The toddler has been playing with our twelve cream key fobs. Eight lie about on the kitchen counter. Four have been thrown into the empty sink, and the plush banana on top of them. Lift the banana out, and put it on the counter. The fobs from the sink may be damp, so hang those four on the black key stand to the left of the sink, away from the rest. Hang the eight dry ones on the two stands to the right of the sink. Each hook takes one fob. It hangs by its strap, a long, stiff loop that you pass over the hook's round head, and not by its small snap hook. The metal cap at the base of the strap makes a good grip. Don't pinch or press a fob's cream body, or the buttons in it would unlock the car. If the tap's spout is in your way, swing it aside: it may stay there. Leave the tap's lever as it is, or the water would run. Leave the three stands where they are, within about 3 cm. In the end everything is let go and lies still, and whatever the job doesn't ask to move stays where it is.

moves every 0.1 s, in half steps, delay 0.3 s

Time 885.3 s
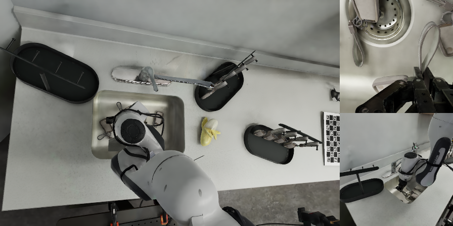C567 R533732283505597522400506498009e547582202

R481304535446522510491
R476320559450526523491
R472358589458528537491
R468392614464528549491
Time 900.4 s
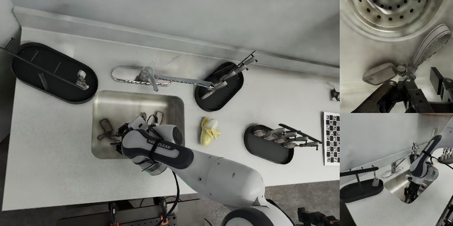C567 R526747259448585499493494400031e587596205

R497524514
R497524514
R496522513
R497516508
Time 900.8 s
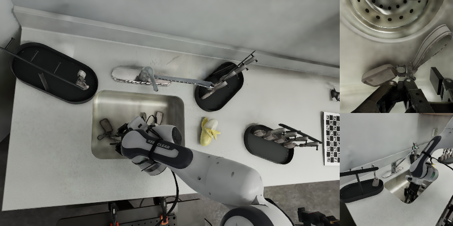C567 R525748259448585499493494400031e587597205

R497510506
hold
hold
R503494500
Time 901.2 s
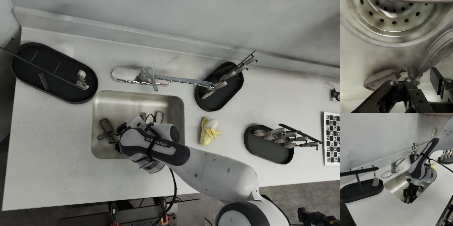C567 R525751260448586499493494400031e587600207

R501494499
R503494497
R501494496
R501494496
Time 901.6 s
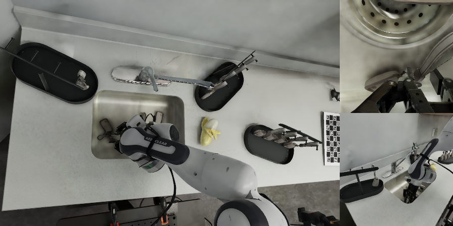C567 R525751261448585499493495400031e587601208

R501494496
R501494496
R501494496
R503494497500500500469
R503492497500500500469
R504492496500500500472
R503494494500500500483
R503494494500500500488
R500496494499500501489
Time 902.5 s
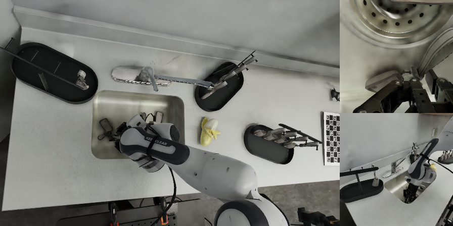C567 R525751261448586499493495400015e587600207

R499482496499500501489
R497466500
R496424507
R494388511
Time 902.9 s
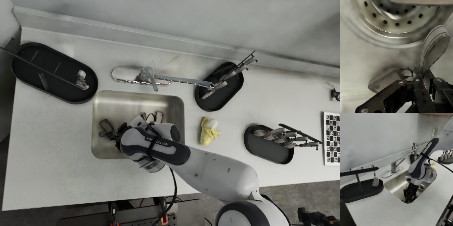C567 R525750261449586499493495400010e587599207

R491348517
R493322521493504498491
R491310525480516497491
R490308527468528495491
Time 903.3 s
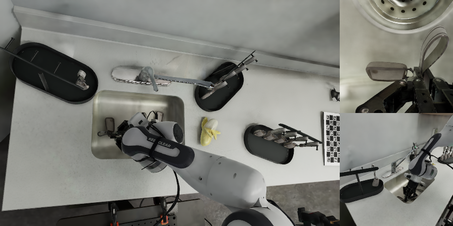C567 R525742264448585501494497400009e586593203

R484312538453544495491
R478312555442558495491
R469318577436570495491
R463326594432576493491
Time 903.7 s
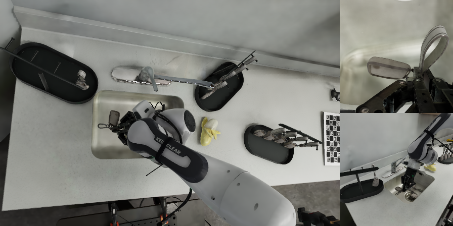C567 R524716268449586497487489401009e579577193

R460342614432582493491
R460356628431584492491
R461388644434582492491
R459418659438580493491
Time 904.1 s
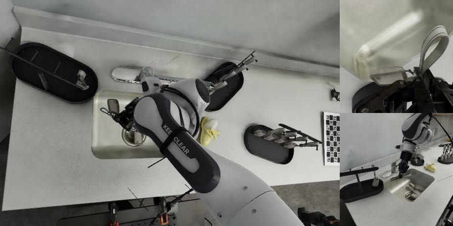C567 R521689277451586488455463419009e569569186

R450452667443576496491
R442478667446572496491
R418502660451568498491
R397516652455564499491
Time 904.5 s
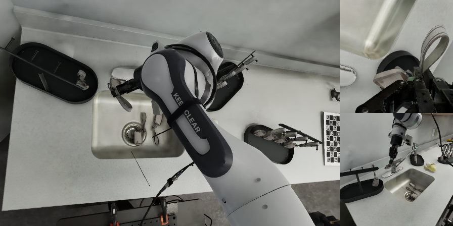C567 R517669295450585484426448458009e565573193

R373534631462558501491
R359544613467554501491
R370544584475542500491
R386544557479532501491
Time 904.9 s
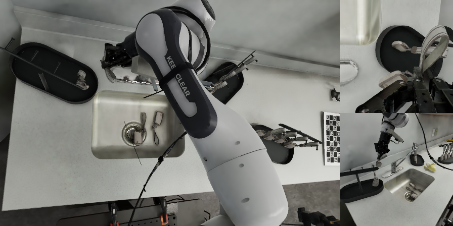C567 R506667315445582484417445498009e561589208

R414538535486520500491
R436530523490514501491
R454522513494508500491
R463516511494506500491
